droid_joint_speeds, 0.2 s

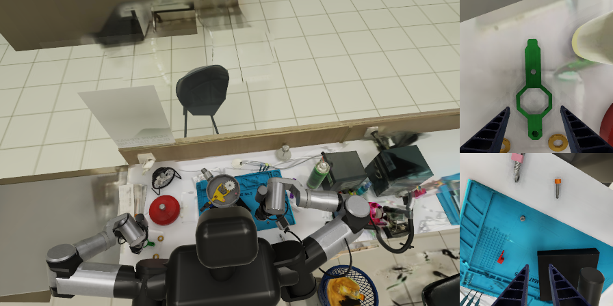R joints -57 -78 43 -141 -85 90 137, 249 -199 171, 0 0 -100, -50 87 0, 25. L joints -36 96 -65 -126 62 57 -38, 228 385 29, 5 16 -99, 96 -27 0, 64. Camera -83 -35 1323, 50 -3 -86, -11 -99 -2

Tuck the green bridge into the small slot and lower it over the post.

[0.00, 0.00, 0.00, 0.00, 0.00, 0.00, 0.00, 0.75, 0.02, -0.07, -0.03, 0.08, -0.05, -0.03, 0.01, 0.38]
